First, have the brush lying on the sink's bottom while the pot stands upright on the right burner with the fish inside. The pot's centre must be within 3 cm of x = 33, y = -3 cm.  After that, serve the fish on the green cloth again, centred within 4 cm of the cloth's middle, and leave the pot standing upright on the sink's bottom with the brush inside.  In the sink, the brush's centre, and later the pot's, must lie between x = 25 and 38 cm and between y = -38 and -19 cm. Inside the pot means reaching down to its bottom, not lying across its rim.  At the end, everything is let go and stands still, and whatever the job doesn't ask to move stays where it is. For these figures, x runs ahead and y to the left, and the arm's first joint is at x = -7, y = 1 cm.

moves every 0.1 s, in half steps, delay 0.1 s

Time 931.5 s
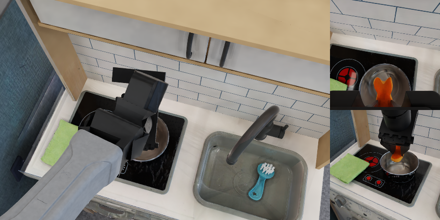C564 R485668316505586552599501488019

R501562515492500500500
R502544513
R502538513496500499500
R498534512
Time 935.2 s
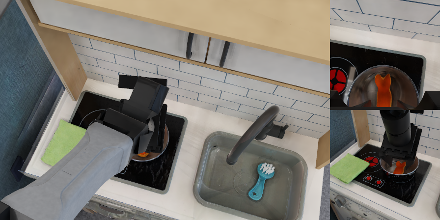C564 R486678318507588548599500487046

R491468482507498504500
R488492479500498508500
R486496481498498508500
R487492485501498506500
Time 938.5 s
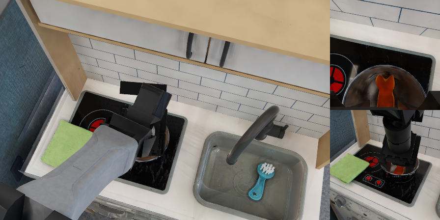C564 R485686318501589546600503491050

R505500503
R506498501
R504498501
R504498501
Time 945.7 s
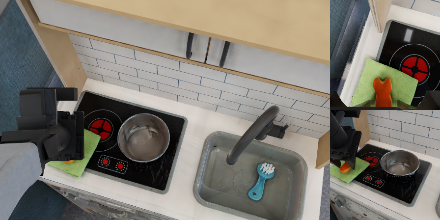C564 R444684315500589546600501498047

hold
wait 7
R500480502
R500462502
R504436501502502500500
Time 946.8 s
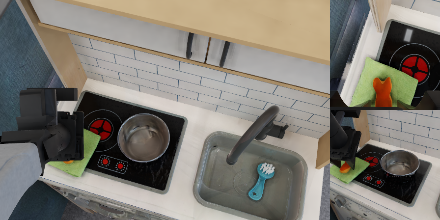C564 R444685315500589546600500498046

R508410500504504499500
R529402498510506500500
R549412488513508498500
R569440471508508500500
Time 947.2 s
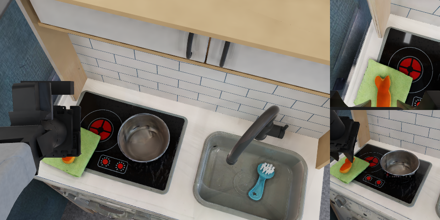C564 R445675315501587549600501497046

R579460463504506499500
R578478457502500498500
R572492449502496500500
R567498450502494500500
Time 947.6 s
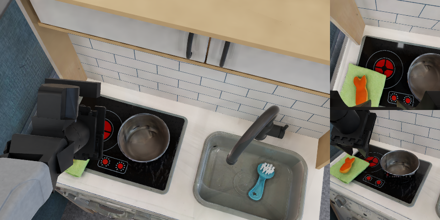C564 R459669312507584554599500487046

R566496456506494501500
R566492467510492500500
R567490471513492498500
R570490479515492499500
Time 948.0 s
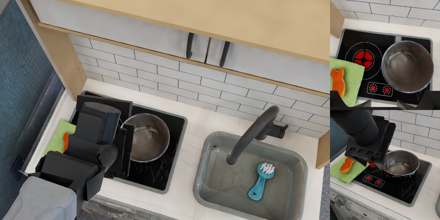C564 R472670304509584553598500482046

R571492484517492497500
R572494488517492495500
R572498488517490495500
R573500490517490495500
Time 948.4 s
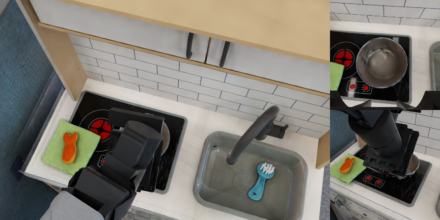C564 R483671300512582556598501478046

R575506493515490497500
R573516492513492497500
R573518494513492497500
R578512498515492495500
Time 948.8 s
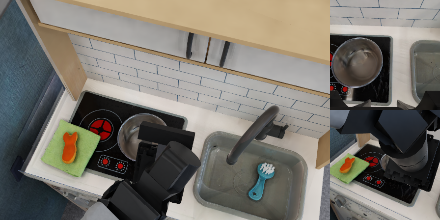C564 R498673295514578561597502475046

R584508501516494493500
R587504503518494493500
R594496509518494489500
R600490512521494486500
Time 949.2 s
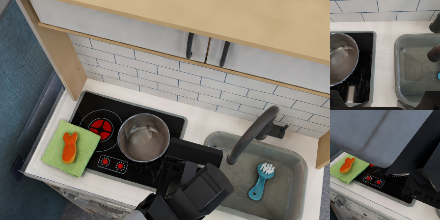C564 R508679291515577562596505472046

R602490513519496486500
R600494510519496486500
R602496509517498487500
R602498509517498487500
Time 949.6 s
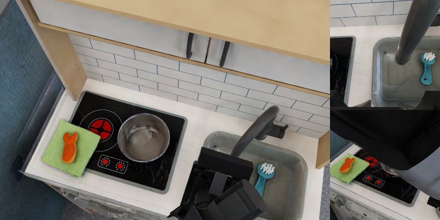C564 R522682290518573566595505468046

R603498507515498487500
R602500509513500488500
R598500510511500488500
R575496513508498489500
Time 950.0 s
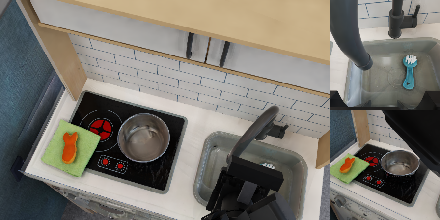C564 R535685289523570568593505464046

R564498515506500491500
R558500518503500495500
R560502518501502494500
R554504513499504496500
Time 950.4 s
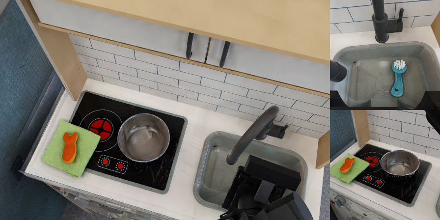C564 R544687290525569568593503463046

R543504511496506497500
R537504510494506499500
R533506509494508501500
R529508506493508503500
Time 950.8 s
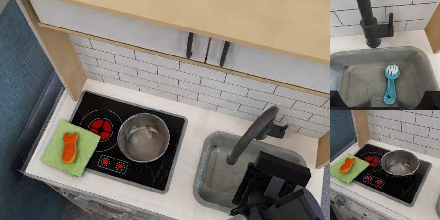C564 R549688292527568568592502461046

R523512507491508504500
R517516508491508506500
R511514506491506506500
R505512503493504507500
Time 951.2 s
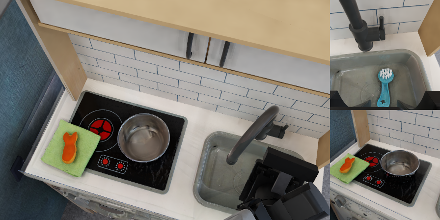C564 R553688293530569566591500459046

R502510500494502507500
R502508498494502507500
R502508498495502505500
R502506498495502505500
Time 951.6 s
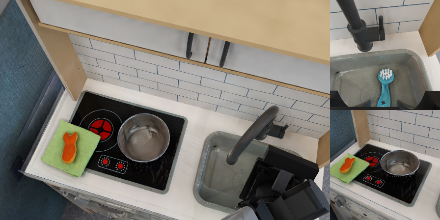C564 R553689293529570565591501458046

R500506500495502503500
R498504500
R498504502
hold
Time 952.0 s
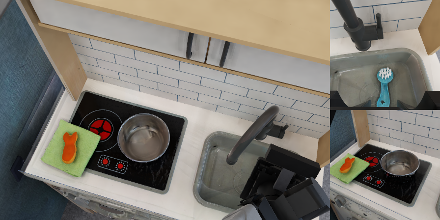C564 R553689293529572563590501457046

hold
hold
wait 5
R509514514502500500495
R515530528502500500495
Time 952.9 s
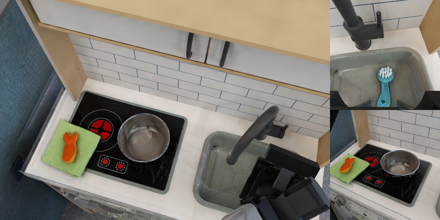C564 R553690293529572563590502457044

R513530525
R511534525
R516526520
R524520521504502493500
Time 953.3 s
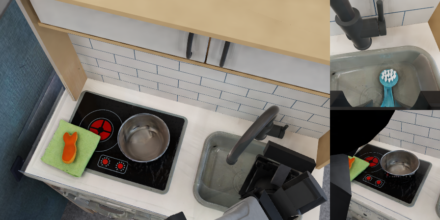C564 R553696296525574562590505458039

R525516519504502491500
R521508517504502491500
R520506512504502491500
R520504510504502491500
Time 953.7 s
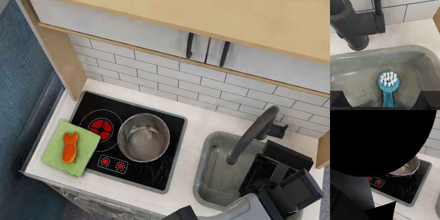C564 R554700298526574562590505457039

R519508508504500491500
R517512508504500493500
R514512509504500493500
R515506507504500493500
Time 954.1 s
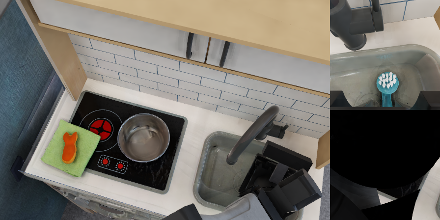C564 R554702299526574562590504457039

R515500507504500493500
R515502507504500493500
R515502507504500493500
R515500507504500493500
R513502507504500493500
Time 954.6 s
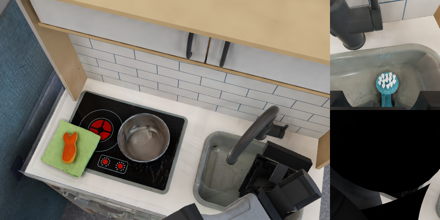C564 R555703299527574562590504456039

R511502506503500495500
R507500504
hold
hold
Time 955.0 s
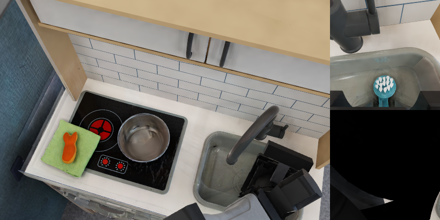C564 R556703299529572563590502456039

hold
hold
R498500500500500500495
R498500500500500500495
R498500500500500500489
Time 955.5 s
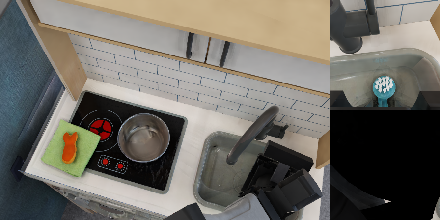C564 R557703300529572563590502456035

R496502499500500502489
R496502499500500502495
R494502499500498502490
R496500499500498502489
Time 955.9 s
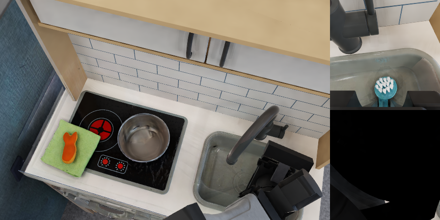C564 R557703300530572563590502456020

R496500497500500500491
R496500497500500502492
R496500497500500502495
R496502497498500502495
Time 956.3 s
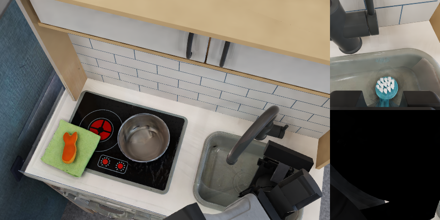C564 R557703300530572563590502456015

R496480497498504502495
R495458495497508504505
R490432488499516506500
R484406478498524508500
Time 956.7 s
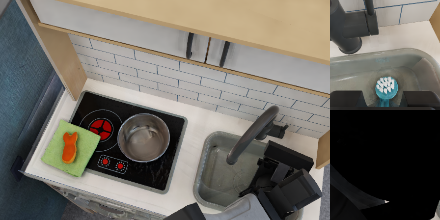C564 R557703299529572563589502455015

R480386469501530506500
R473378462503534505500
R457396452503536507500
R442418445502536511500
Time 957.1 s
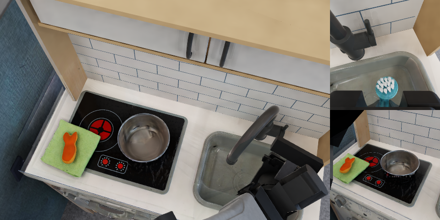C564 R554689297535572559583504445015

R425442446501534515500
R418454451499532516500
R412458462499530514500
R410460471500528512500
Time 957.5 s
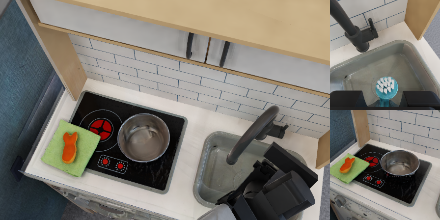C564 R544681290539574554574509434015

R405460485500526512500
R404464489500526512500
R407466497500524512500
R406468501499524514500
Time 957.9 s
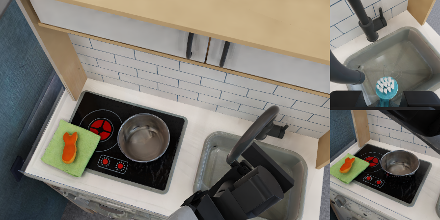C564 R530677289540577550567512427015

R410468510499522514500
R413470515499522514500
R414472519499522514500
R416474522497520516500
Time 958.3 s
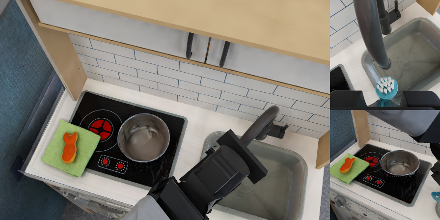C564 R518672295539579548562516423015

R418474524497520516500
R421472527497520514500
R428462532500520512500
R435452540504520509500
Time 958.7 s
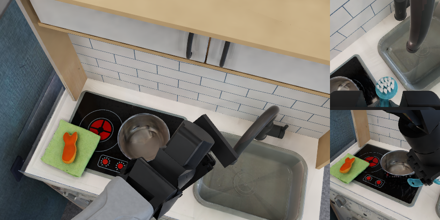C564 R503673301534584543558518420015

R442446545507520507500
R444450544507520507500
R462458527505518507500
R467470522503516507500
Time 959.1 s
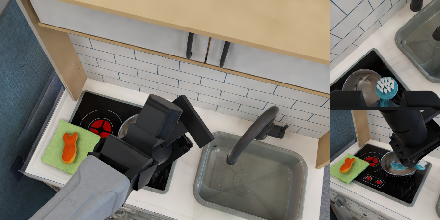C564 R494669308532585543554521419015

R472478517501514506500
R470484518498512508500
R469486520498510508500
R476492516499510506500
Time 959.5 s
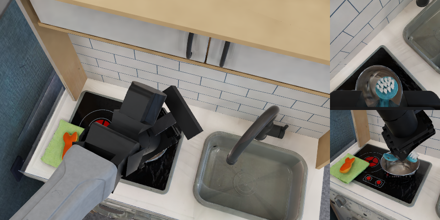C564 R487666313530585543550524417015

R484494509497510505500
R486494507497508504500
R490492508499508504500
R488490510499506504500
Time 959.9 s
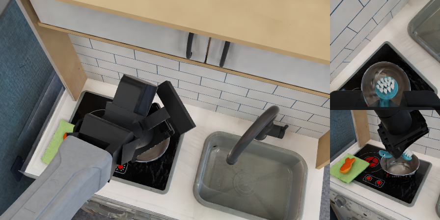C564 R484667316528587541548525416015

R488490510499506504500
R492490509500506502500
R495490503
R500490500
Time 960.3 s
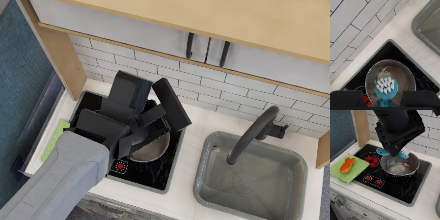C564 R482667317527587541547525415015

R502490498
R502490498
R502490500
R502490500
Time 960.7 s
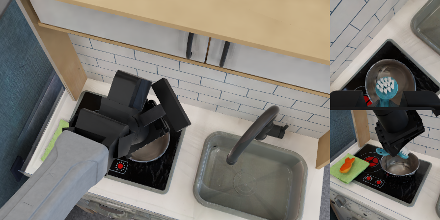C564 R482667317528587541546525415015

R502492500
hold
hold
hold
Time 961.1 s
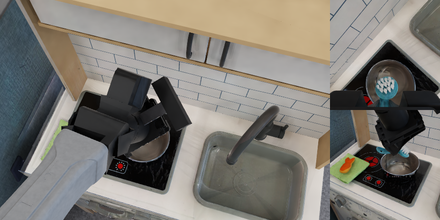C564 R482666317528587540545525414015

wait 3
R504514503499498504500
R507532504496498509500
R511548504493496513500
R509556506495494515500
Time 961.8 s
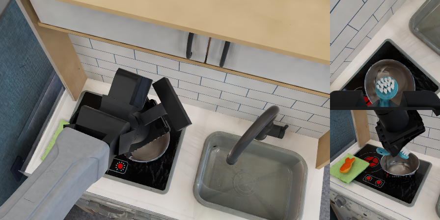C564 R482668317527588538544523413015

R507540506500494512500
R504530511504490511500
R501526515506490509500
R503530515504490509500
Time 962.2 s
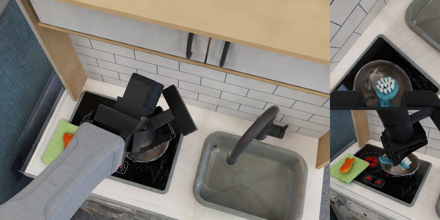C564 R483675316523592533542521412015

R503528515504490509500
R503524515507490507500
R505520517509492508500
R505518517509492506500
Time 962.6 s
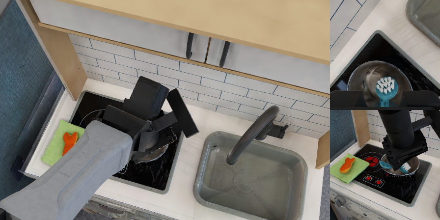C564 R483679316519593531542520412015

R503520515507492506500
R503518515507492506500
R501514515507492506500
R503510513507492504500
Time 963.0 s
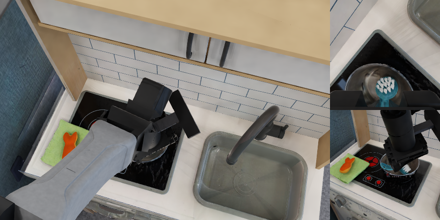C564 R484681316517594531542521412015

R502506513507492504500
R502506513507492504500
R502504513507494504500
R502504513507494504500
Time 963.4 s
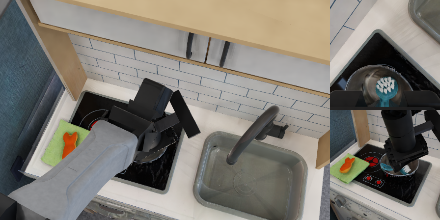C564 R484681316516594531543521412015

R502504511508494502500
R500504508506496501500
R499504504
R498504498
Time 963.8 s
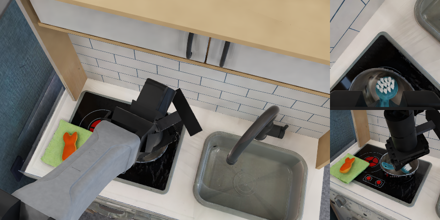C564 R484681318515593535545525414015

R499506494
R498506491
R498506491
R496506491
R498506491
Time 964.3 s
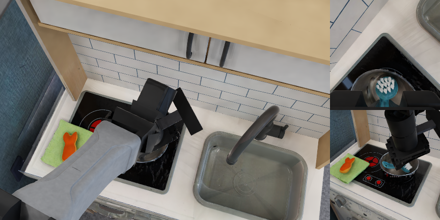C564 R484681319515592536545526415015

R497504493
R499502496
R499502496
R499502496498500500515
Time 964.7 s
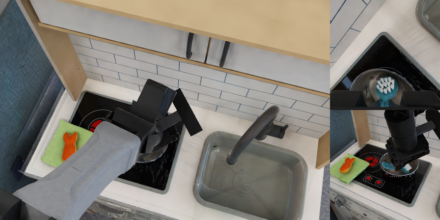C564 R484682318515592536545526415015

R499502496498500500515
R499502496498500500511
hold
hold
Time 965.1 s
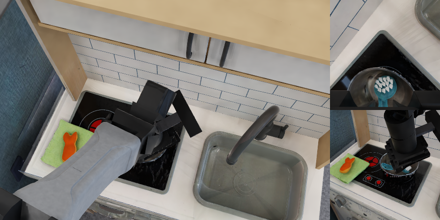C564 R484682318514593535545525414031

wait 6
R500478500503502495505
R500460500504502491505
R503434495508502483500
R506412491513502478500
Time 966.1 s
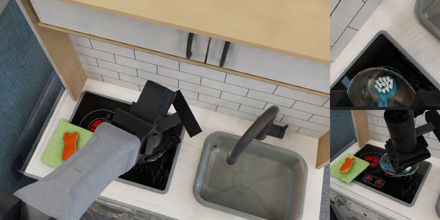C564 R484682317515593535545525414035

R514408480513496476500
R523422468510490480500
R530458455503486484500
R531486447498486489500
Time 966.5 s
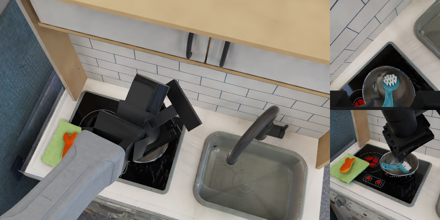C564 R486669317523587544550528418035

R526498450497486495500
R517494465501486496500
R508488479505486497500
R503486484507486497500
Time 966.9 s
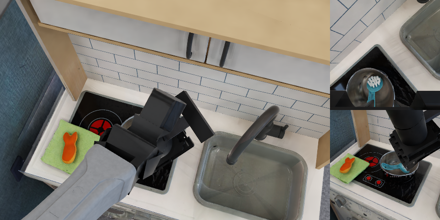C564 R492670310524588541554523419035

R504486489509488498500
R508486491509488498500
R509486494511490498500
R509486496511490496500
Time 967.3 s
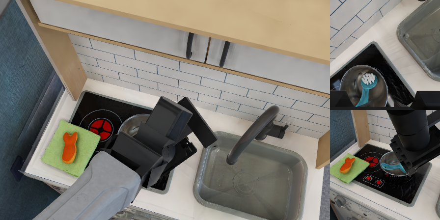C564 R493671307522588541557523421035

R506484501511492496500
R503480507511494496500
R503476513511494496500
R503476513511496496500
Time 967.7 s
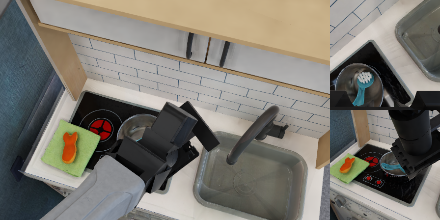C564 R493672305521589541559523422035

R503476513511498496500
R503476513511498496500
R504478511511498496500
R504482509509498496500
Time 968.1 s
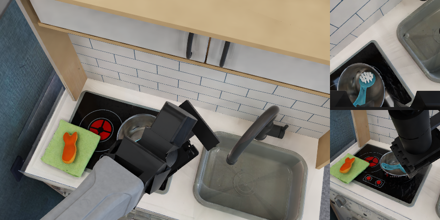C564 R493671306521588544560524424035

R503492505
hold
R498506498
R499506496
